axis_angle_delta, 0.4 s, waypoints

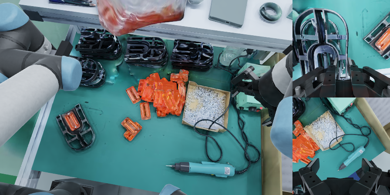R 329 -230 309, -3 0 -100, -64 -76 2, 85. L 421 326 100, -3 -14 -99, -99 12 2, 18. Camera 148 -7 787, 33 5 -94, 16 -99 0

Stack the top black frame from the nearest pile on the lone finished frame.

right position: 0.0 0.0 0.0
left position: -13.5 -1.7 -0.4; rotation: 0.12 -0.09 -0.99 23.0; gripper: 0.0
